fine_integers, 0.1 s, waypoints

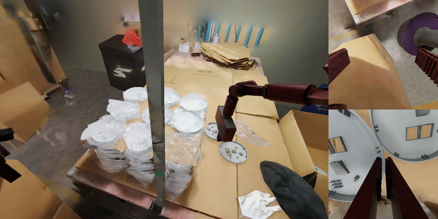R 710 -281 43, 0 0 -100, -100 5 0, 4. L 386 396 343, 0 -4 -100, -63 -77 3, 92. Base. Camera 175 0 692, 77 1 -64, 0 -100 -1
71015,-28148,4305,21643,-22722,-6,402,38605,39625,34347,29205,-10445,231,9200,0,0,0

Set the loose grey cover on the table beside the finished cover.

70935,-27844,4167,21634,-22743,-106,0,38590,39589,34371,29189,-10466,251,9200,0,0,-1
